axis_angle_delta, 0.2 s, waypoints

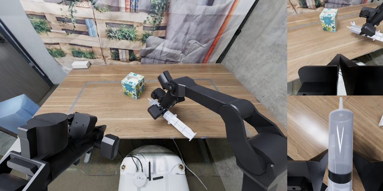R 434 -67 69, 22 19 -96, 63 -78 -1, 43. L 266 172 199, 75 -25 -61, -33 -94 -2, 0. Camera 95 23 554, 68 1 -73, 0 -100 -1

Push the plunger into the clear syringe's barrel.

right position: 0.1 0.8 0.1; rotation: 0.03 0.00 -1.00 15.5; gripper: 0.0
left position: -2.3 -2.1 -2.4; rotation: -0.10 -0.10 -0.99 4.9
